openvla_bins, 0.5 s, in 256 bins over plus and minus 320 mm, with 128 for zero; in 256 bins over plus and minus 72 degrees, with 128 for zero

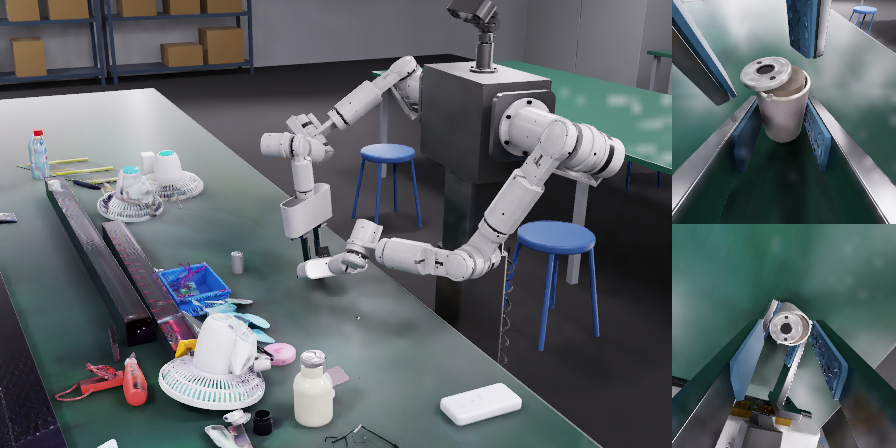R -62 85 2129, 9 89 45, 63 -40 66, 37. L -53 128 2148, -31 13 94, 94 -12 32, 31. Camera 880, 0 -94 -34

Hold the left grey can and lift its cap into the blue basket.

128 129 129 128 128 128 96 128 128 128 128 128 128 65
